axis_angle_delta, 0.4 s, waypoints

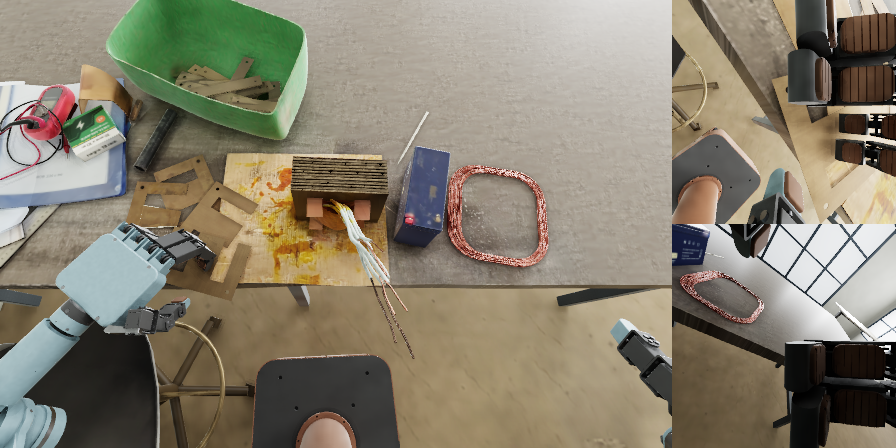R 277 -422 177, 80 0 -60, 0 100 0, 145, tips -79 -43 124, -125 -204 91, -101 -217 86, -14 -82 62, 5 -92 53. L 400 209 19, -6 -11 -99, 96 -28 -3, 54, tips -74 74 108, -81 136 115, -59 152 113, -12 83 61, 8 92 53. Camera 282 -20 562, 36 -4 -93, -4 -100 2

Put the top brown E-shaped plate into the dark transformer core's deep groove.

right thumb: 0.0 0.0 0.0; little: 0.0 0.0 0.0
left position: -1.4 0.1 0.6; rotation: 0.81 0.56 -0.15 0.3; gripper: 5.3; thumb: 0.0 0.0 0.0; index: 0.0 0.0 0.0; middle: 0.2 -0.4 0.0; ring: 0.0 0.0 0.0; little: 0.0 0.0 0.0
